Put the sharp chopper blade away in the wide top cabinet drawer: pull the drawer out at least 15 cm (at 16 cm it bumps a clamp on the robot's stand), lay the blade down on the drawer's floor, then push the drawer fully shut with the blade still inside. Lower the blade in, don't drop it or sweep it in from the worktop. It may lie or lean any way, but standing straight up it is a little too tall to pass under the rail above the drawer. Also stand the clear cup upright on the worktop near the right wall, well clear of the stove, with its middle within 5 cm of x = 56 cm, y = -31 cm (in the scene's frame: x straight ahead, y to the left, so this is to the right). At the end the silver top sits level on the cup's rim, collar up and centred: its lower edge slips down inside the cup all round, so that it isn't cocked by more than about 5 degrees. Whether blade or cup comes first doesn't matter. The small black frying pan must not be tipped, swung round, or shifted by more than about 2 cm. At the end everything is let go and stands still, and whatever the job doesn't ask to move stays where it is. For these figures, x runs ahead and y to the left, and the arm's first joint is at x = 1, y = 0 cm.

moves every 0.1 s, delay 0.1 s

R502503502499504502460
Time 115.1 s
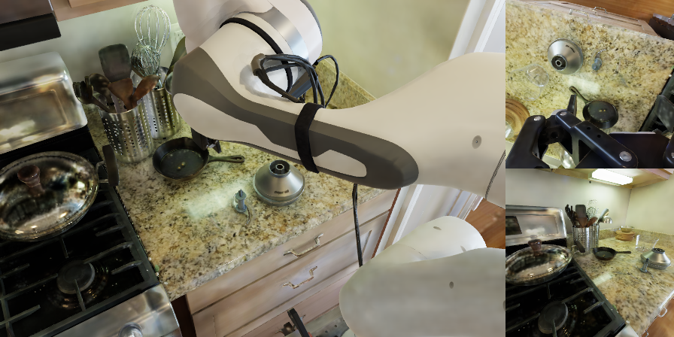C547 R491630386506596526426522436088e578578289

R503506503498509505460
R507514508496519511460
R510520512494528516460
R516528518490540521463
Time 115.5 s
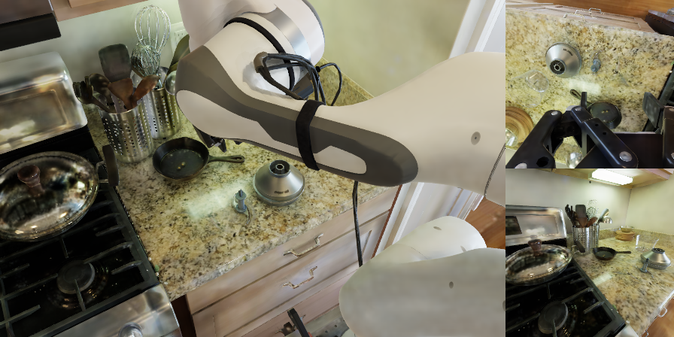C547 R492633386504597523419517444061e577578289

R521534521488550524472
R524538523484558525482
R525540524481562525492
R525541523477565522500
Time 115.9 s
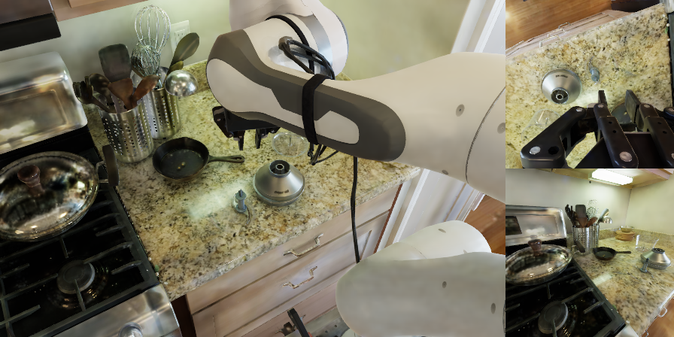C547 R497643393490599510401491490028e574578288

R524541523474565520500
R523542523471566517500
R523542523469566515500
R524543521467565512500
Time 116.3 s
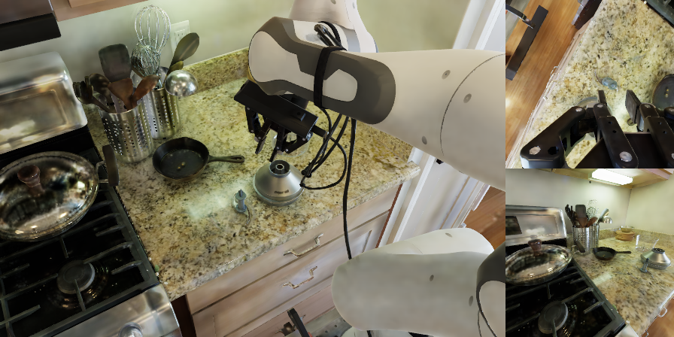C547 R504654398474597498415479549028e568576290

R526543519466565509500
R528543516464565507500
R529543514463565505500
R531543511463565503500
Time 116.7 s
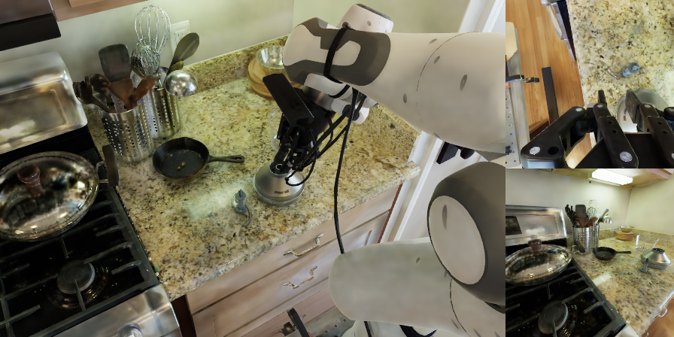C547 R514669404458590487475502597028e561571300

R533543508463565502500
R536544503463565500500
R539544498464566500500
R542545493465566500500
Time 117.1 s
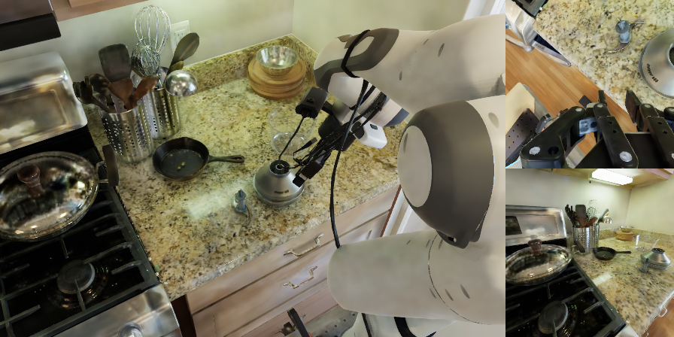C547 R524683405447584485537538584028e557568311

R544545489466567500500
R543548486467567502500
R542551485468568503500
R536558485471565507500
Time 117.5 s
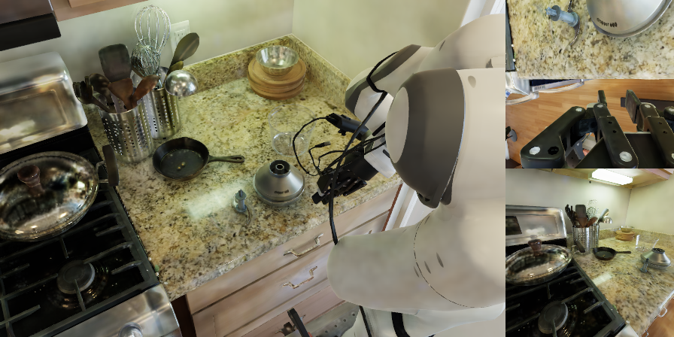C547 R537697402441580495577558526028e556567318

R531564486474563510500
R522570487480556513500
R516574489484550515500
R510571492490539514500
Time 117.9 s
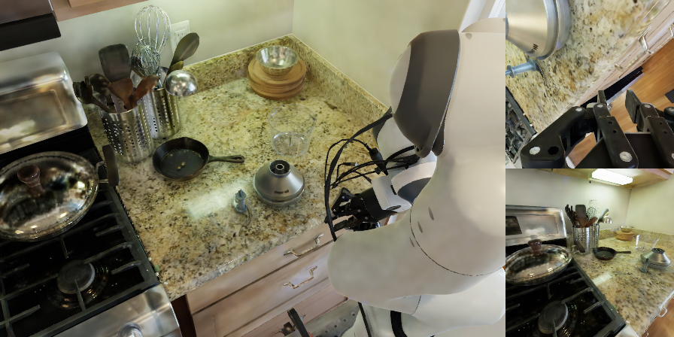C547 R544715398435574517566566463028e560567332

R508567495494531512500
R507554499498521509500
R505541505500515508500
R506526508502510505500
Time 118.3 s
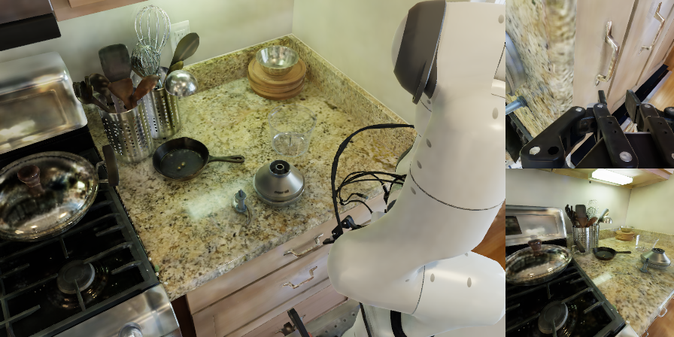C547 R545731394434569531544568442028e567572356

R506514510502506503500
R506505510503504501500
R506499510503503501500
R505497508503503501500
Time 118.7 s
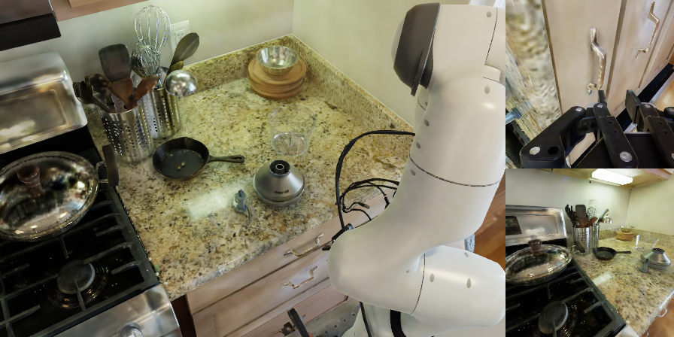C547 R545738394434567534538569438028e572578368

R504496507503502501500
R504497505503502500500
R503498503
R501499502
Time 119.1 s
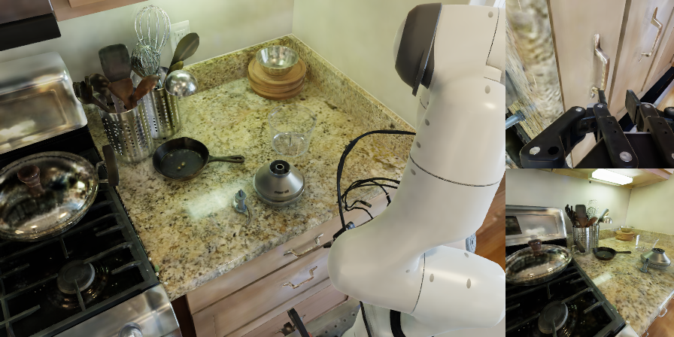C547 R546738396434566536536570439028e572578368

hold
hold
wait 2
R493506502503500502500
R486512505507500504500
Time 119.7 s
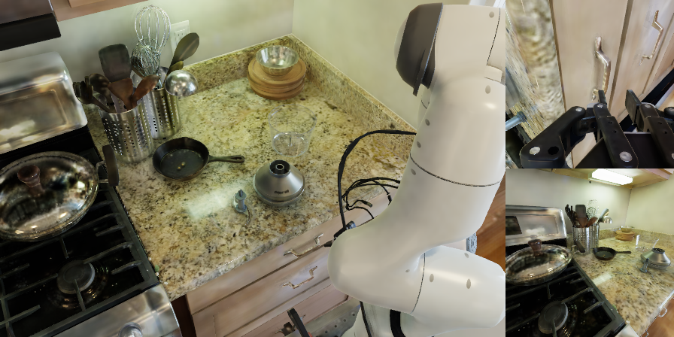C547 R546737397434565538536571440028e573579369

R480521507509500506500
R476529509510499507500
R476532510507499506500
R477532510505498505500
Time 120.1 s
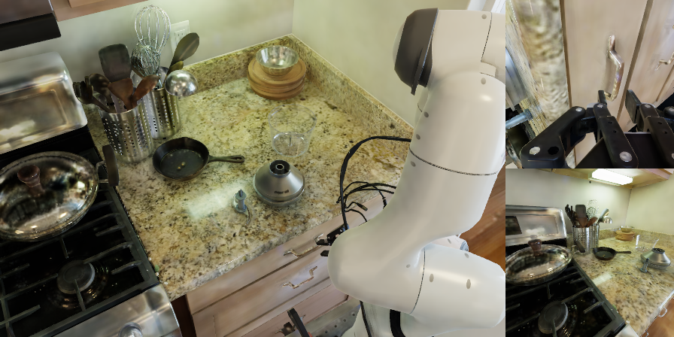C547 R541740400432557545531579447028e575584376

R478529510502498503500
R479524510
R484517507
R488511504
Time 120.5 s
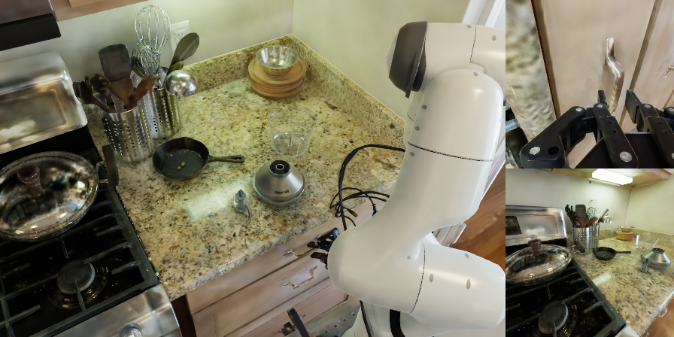C547 R536747403430553547529582451028e577593385

R492507501
R493505499
R493504498
R493504498
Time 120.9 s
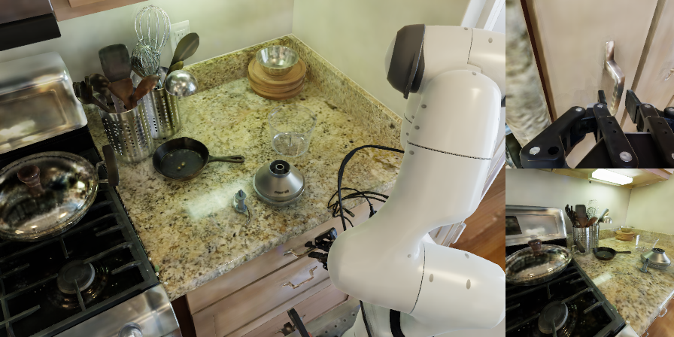C547 R535748404430553547529582451028e577595387

R494504498
R496503498
R498502499
hold
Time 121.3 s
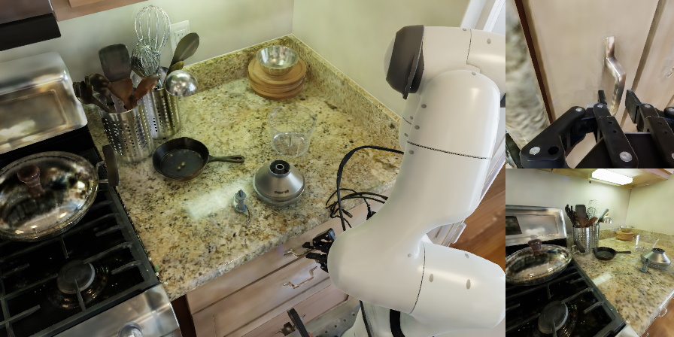C547 R533748404429553547529582451028e577596388

hold
R501500499500500500472
R501500499500500500472
R501500499500500500474
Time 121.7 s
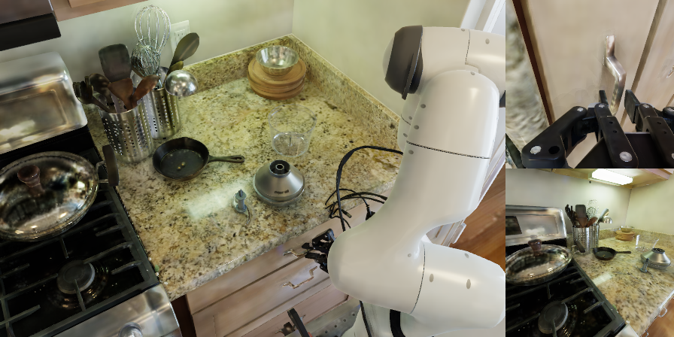C547 R533749404429553546529582451021e577596388

R501500499500500500484
R501500499500500500489
R501500499500500500489
R505500493496500498489
R509501487492500496490
R513501479488500493490
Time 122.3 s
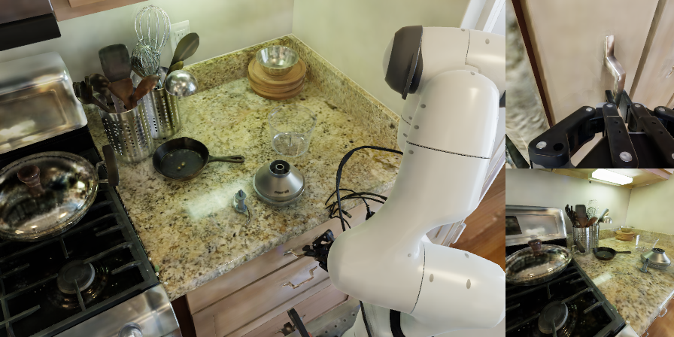C547 R533749403429553546529582451012e576595388

R518501470483500490490
R522501464481500488490
R525501459480501487490
R526501458480501487490
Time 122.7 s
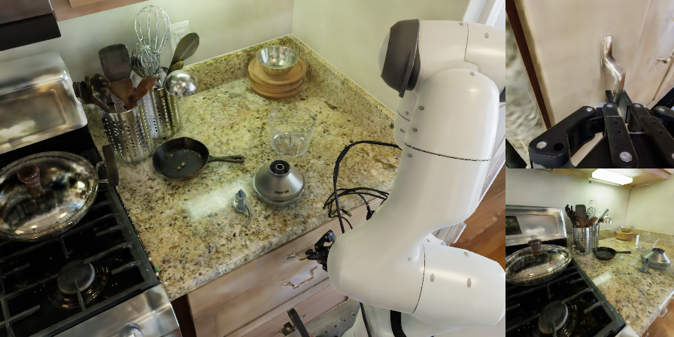C547 R535749399432562539534574442011e573591384

R526501457480501487490
R523501463483500489490
R520501468485500491490
R515501476489500494490
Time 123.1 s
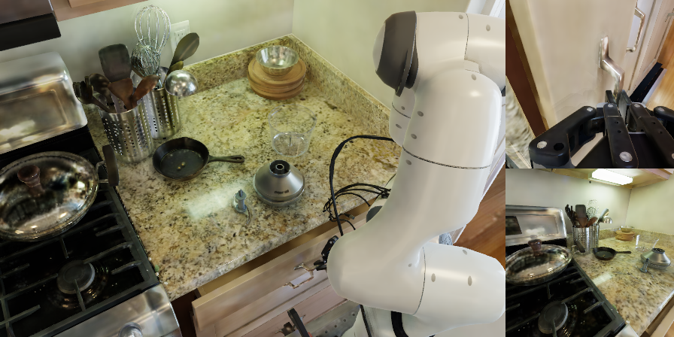C547 R540749391439574529540560431011e569585379

R511501482493499496490
R509501485495499497514
R508500487495499498509
R508500487495499498509
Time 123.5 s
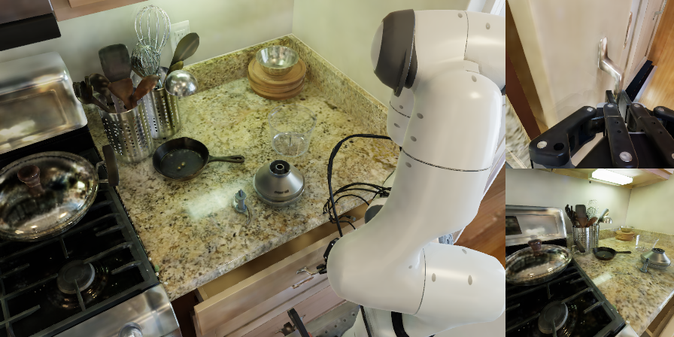C547 R542749389442577526542556428015e568584378

R505499490497499499500
R504498492
R504499492
R503499493
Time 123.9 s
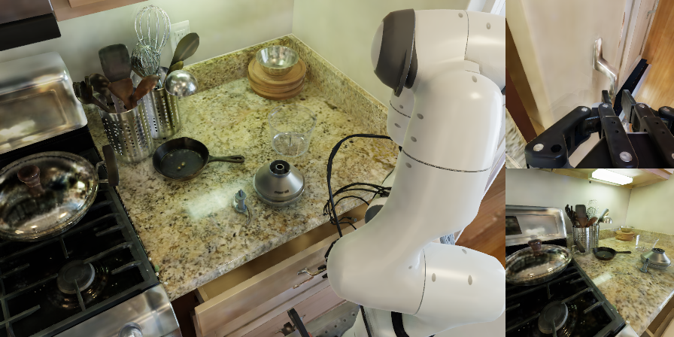C547 R543750388442578524543554427019e568583377

R502499495
R501499497
hold
R498499501
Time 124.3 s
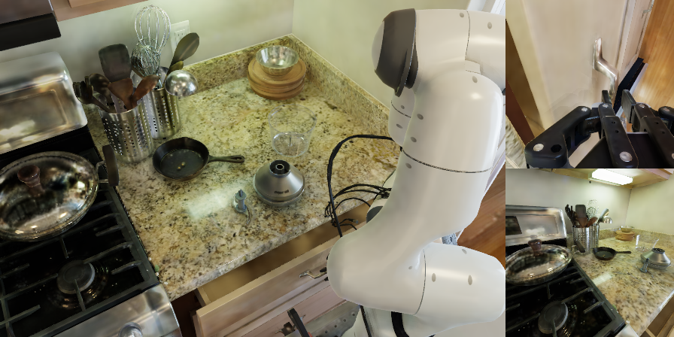C547 R544750386443579523543552427019e568583377

R498499502
R498499502
R498499502
R502494500
R505489499
R509483499
R513479499
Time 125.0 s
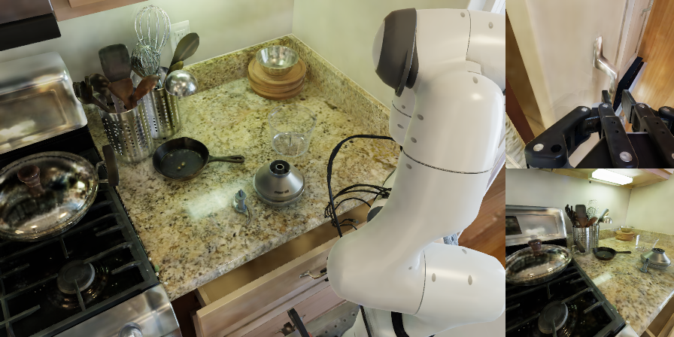C547 R544749385443579522544552427019e568583376

R518471503500502500500
R523464506499502501500
R525458517499502501526
R525454528500502501526
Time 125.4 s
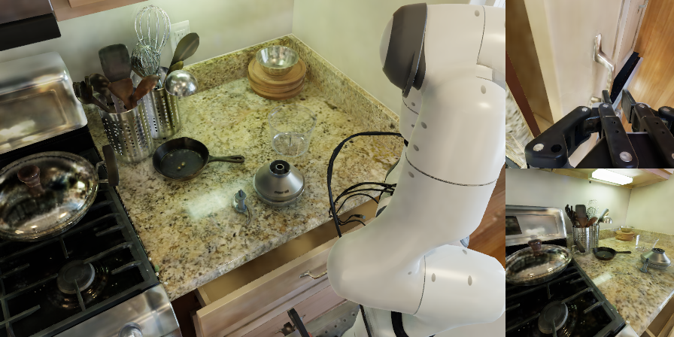C547 R548743384441579518546550427020e568577367

R523458538501502501524
R521463543501502501514
R518472541501502501505
R515480539
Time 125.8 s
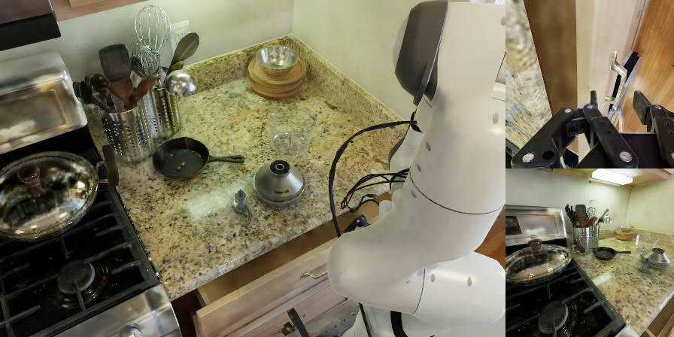C547 R555733392441580516547549426046e567571354

R509487529500502502500
R505492520500502503500
R502494514501502503500
R500495512501502504500
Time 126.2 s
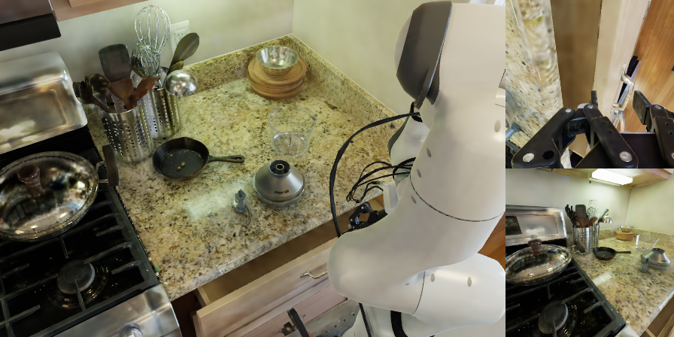C547 R558730397443580516547548426045e567570351

R500495512501502504500
R500495512501502504500
R500496510501502503500
R500498507
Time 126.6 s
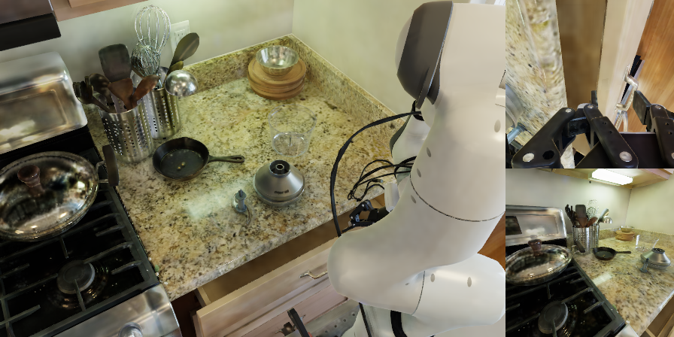C547 R558729399441579517545549426045e567570351

R500500503
hold
R500502500
R500502499
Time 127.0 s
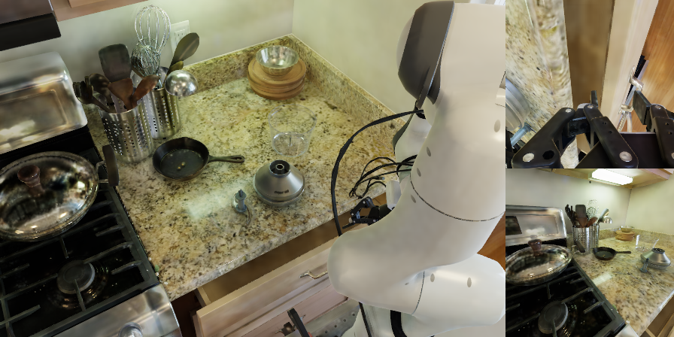C547 R558728401440578518544550425045e567570351

hold
hold
hold
hold
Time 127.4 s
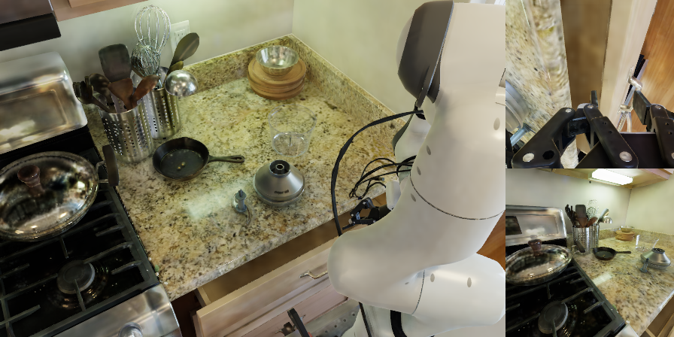C547 R558728400440578517544550425045e567570352

R498508503
R497516506
R495521508
R493524509
R492524508
R493523506
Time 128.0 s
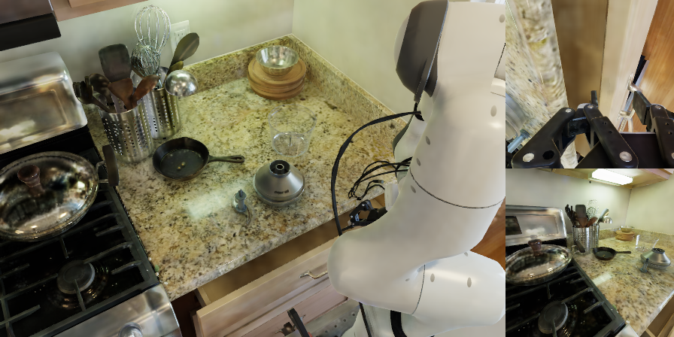C547 R558732402440578518542550424045e569573358

R496518501
R499513497
R504508489499499497500
R509505481497499496500
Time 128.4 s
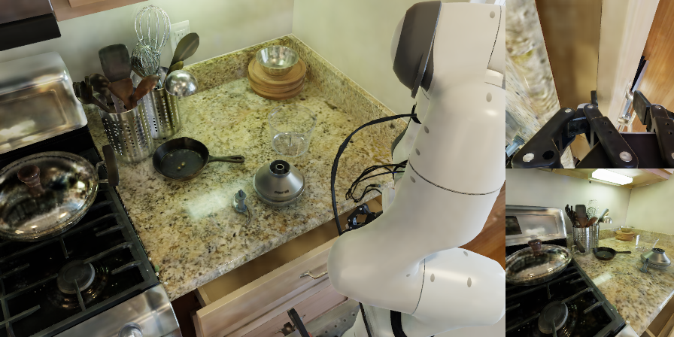C547 R558737402439578517543550424045e570575364

R514505471495499494500
R520505461492499493500
R524504454490499491500
R526504450489500490500
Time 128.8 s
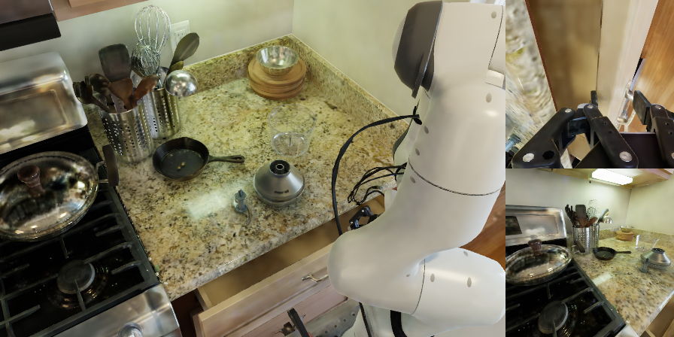C547 R559737400440578515544548424045e570575363

R524504453490500490500
R522504458491500491500
R515504468493500492500
R510503477496500494500
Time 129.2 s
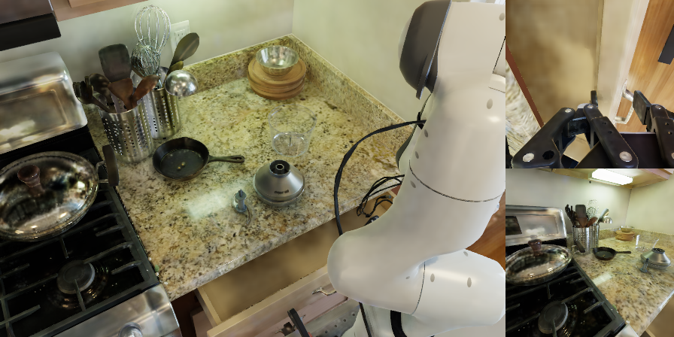C547 R565737390444582508546539420045e570573359

R506502483497500495500
R504501487498499496500
R503501488499499496500
R503501488499499496500
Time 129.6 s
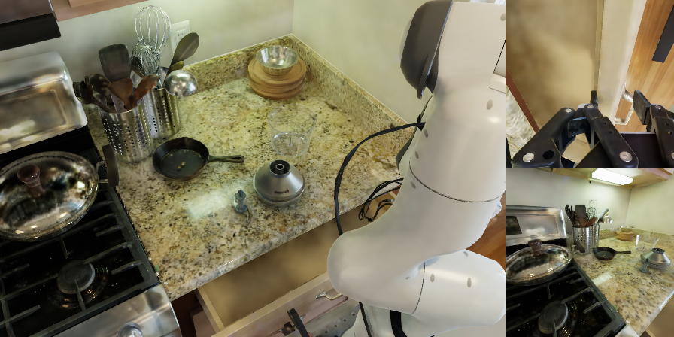C547 R566737388445583506546537419045e571573359

R503501489499499496500
R502501491
R500500493
R499500495
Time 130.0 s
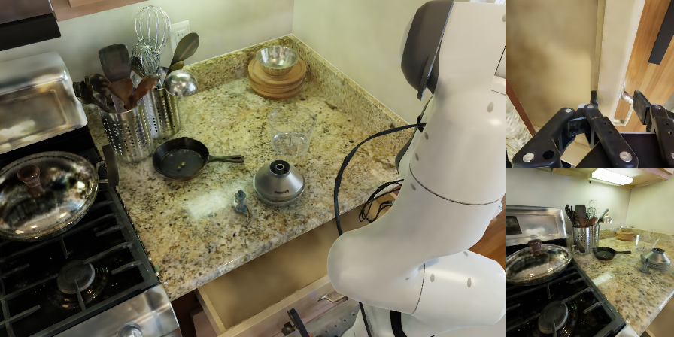C547 R568738386447585506547535419045e570573358

R498500496
R497500497
R497500498
R497500498
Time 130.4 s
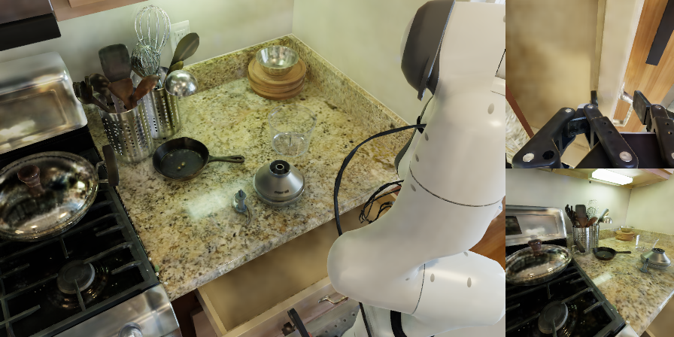C547 R568738385448585506548534419045e570572357

R497500499
R497500500
R497500500
R498500501
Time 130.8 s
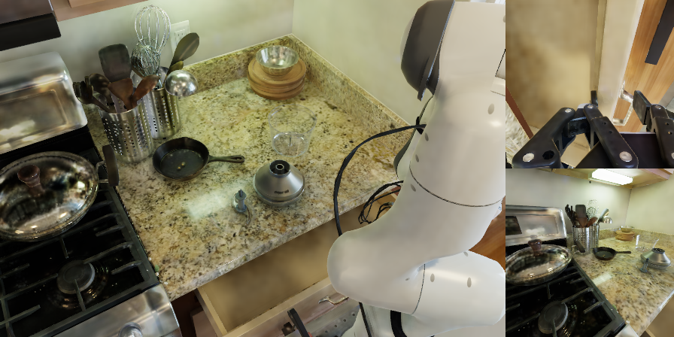C547 R568738385448585505548534419045e570572357

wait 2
R500500502
R500500502
R500500502
R500500502
R500500502
R500494506
R500488509501500501500
R504475511503497500500
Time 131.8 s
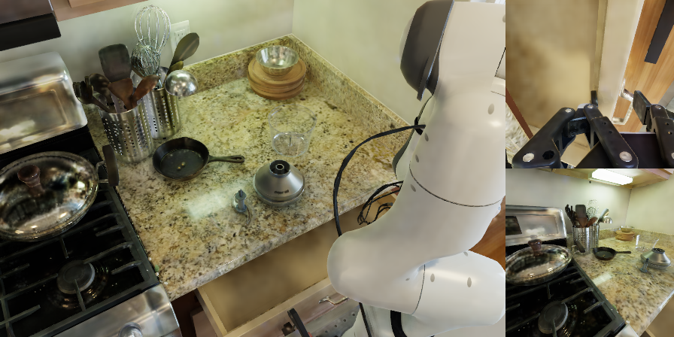C547 R567738384448585504549533419045e570572356

R507463514505494500500
R504451524512485499511
R499444532517477499511
R492436543523464497509
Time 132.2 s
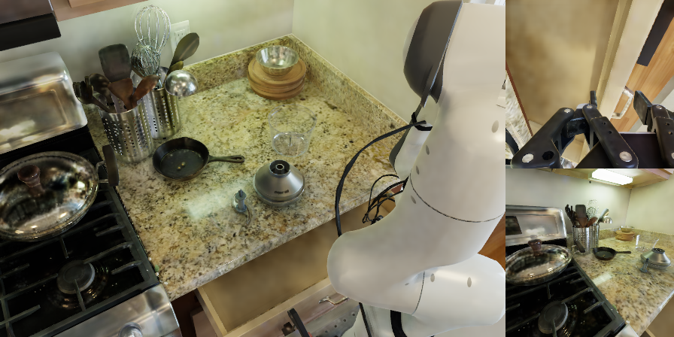C547 R569731387450587500559534427051e568569347

R487431549527454496500
R482426556529444496500
R481424560530438496500
R475427558530433497500
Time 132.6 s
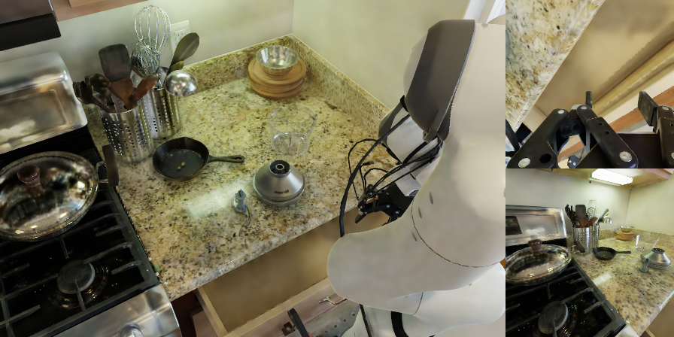C547 R565713401455589499586543473056e563566330

R470432555529429497500
R456445546527426499500
R446455539525424501500
R433472527522426503500
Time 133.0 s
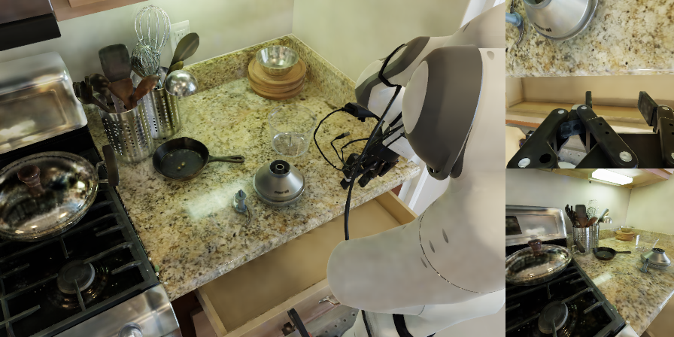C547 R554695416461592497580536549056e561566322

R425484519520429505500
R420497510517434506500
R417506506515438508500
R418510505513444510500
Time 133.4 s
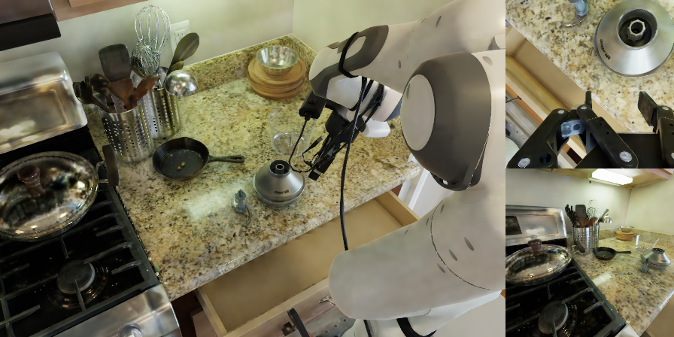C547 R531690419464593490525520595056e560566325

R420512507513449511500
R432511509511457510500
R441510510509464510500
R456507511506474508500
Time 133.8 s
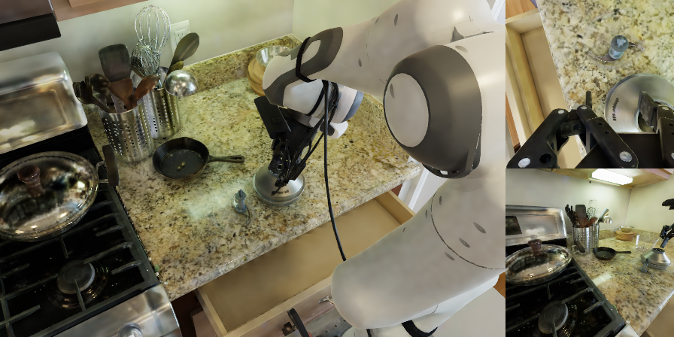C547 R509693417465592483473507596056e557566332

R468505512504481507500
R480502512502488506500
R487501512501494505500
R491500511500497504500
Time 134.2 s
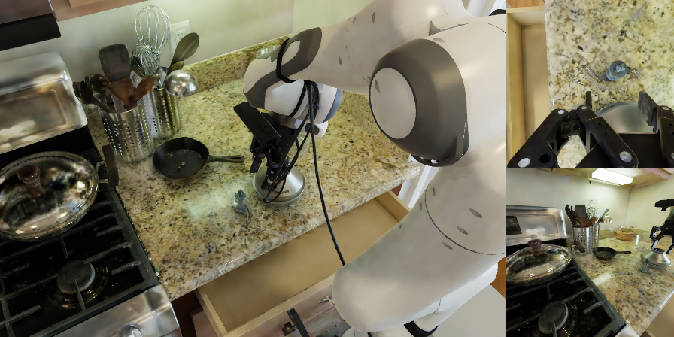C547 R501695417466592481455502589056e554567337

R492499510500498504500
R492499509500499504500
R492499509500499504500
R494500508499499503500
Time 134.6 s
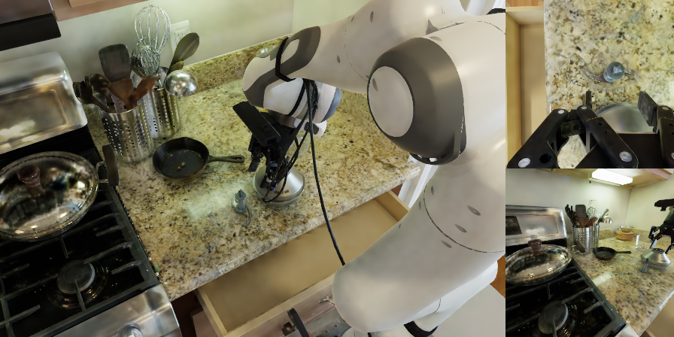C547 R500694418464591481454501589056e554567338

R496500506
R499500503
hold
R502499499
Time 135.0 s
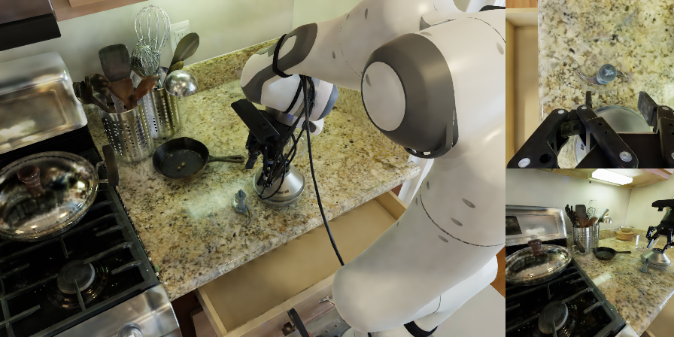C547 R498695420463591481453500588056e553567340

R502498498
R502498498
R502498498
R501498498
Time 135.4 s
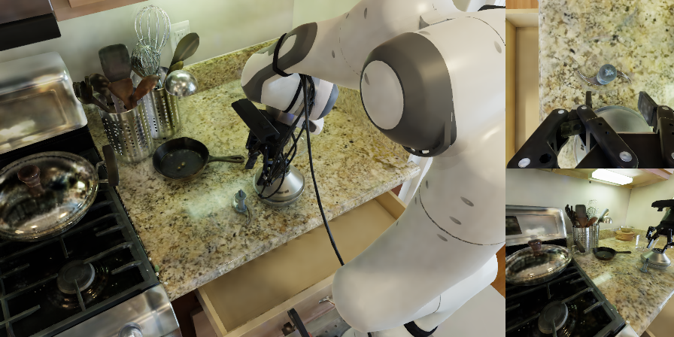C547 R498695420463591480453500588056e553567340

R501498499
R501498499
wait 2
R496505497499500503500
R492511494498500505500
R487523491496500508500
